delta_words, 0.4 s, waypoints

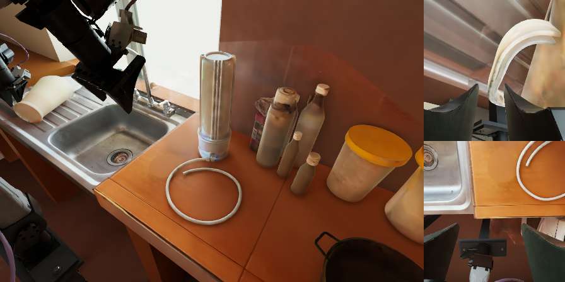R -208 238 420, 27 88 39, 83 -1 -56, 87. L -853 497 818, 4 100 5, 99 -4 12, 34. Camera 501, 3 64 77, 100 -4 0

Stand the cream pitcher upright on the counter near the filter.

R right 0 close 45 L up 1 tipaway 0 close 34
